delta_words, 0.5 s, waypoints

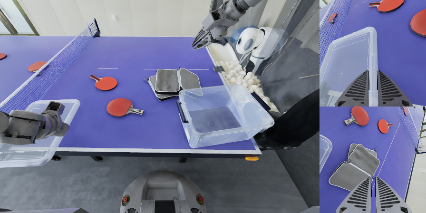R 183 291 671, -40 79 47, -40 -61 69, 10. L -483 557 355, -36 79 50, 91 40 3, 23. Base. Head 0 48. Camera 651, 0 75 66, 100 0 0

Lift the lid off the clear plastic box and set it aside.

R right 0 tipaway 0 open 1 L right 0 close 23 B524503498
